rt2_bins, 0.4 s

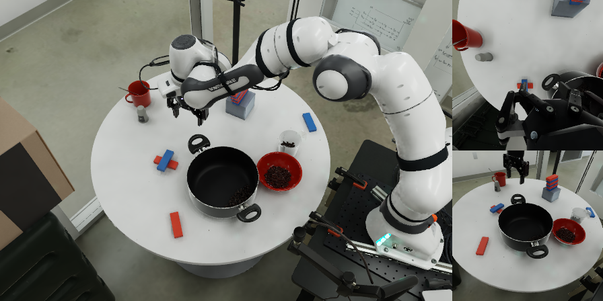R 731 15 184, 4 2 -100, -98 -18 -4, 82. Camera 170 679 1243, 30 -48 -82, -85 -53 1

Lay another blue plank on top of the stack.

0 138 164 120 129 126 132 19
